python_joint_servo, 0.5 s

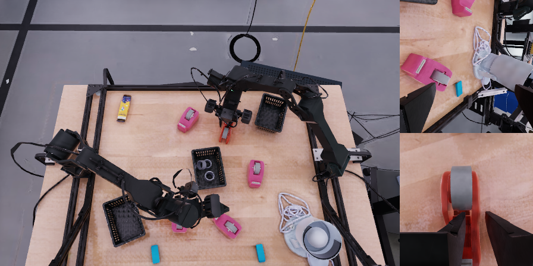R joints -34 136 109 -71 -25 -107, 179 -70 34, -41 15 -90, 31 95 2, 18. L joints -27 106 75 -10 -24 -109, -175 -14 166, 4 -81 -59, 2 -59 81, 84. Camera -302 61 1060, 40 -3 -92, -1 -100 3
right.servo_j([-0.587, 2.371, 1.908, -1.236, -0.438, -1.875])
right.gripper.move(0.018)
left.servo_j([-0.479, 1.841, 1.311, -0.171, -0.427, -1.897])
left.gripper.move(0.084)

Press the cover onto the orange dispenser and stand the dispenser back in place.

right.servo_j([-0.613, 2.370, 2.017, -1.358, -0.429, -1.905])
right.gripper.move(0.019)
left.gripper.move(0.085)
